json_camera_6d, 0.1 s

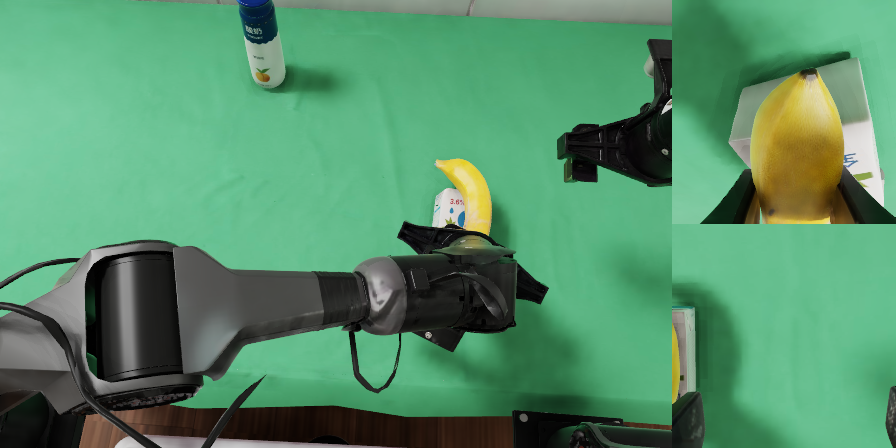R 288 -55 569, 1 18 98, 100 6 -2, 79. L 158 36 658, 20 -7 98, -89 -42 15, 28. Camera 695, 0 -36 -93
{"right": {"position": [0.288, -0.055, 0.569], "rotation": [0.064, -0.981, 0.181, 0.998, 0.061, -0.021], "gripper": 0.079}, "left": {"position": [0.158, 0.036, 0.658], "rotation": [-0.402, 0.904, 0.147, -0.894, -0.422, 0.151], "gripper": 0.028}}

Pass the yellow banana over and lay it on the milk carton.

{"right": {"position": [0.289, -0.055, 0.573], "rotation": [0.052, -0.984, 0.173, 0.998, 0.048, -0.029], "gripper": 0.080}, "left": {"position": [0.158, 0.039, 0.663], "rotation": [-0.409, 0.902, 0.137, -0.893, -0.427, 0.145], "gripper": 0.018}}
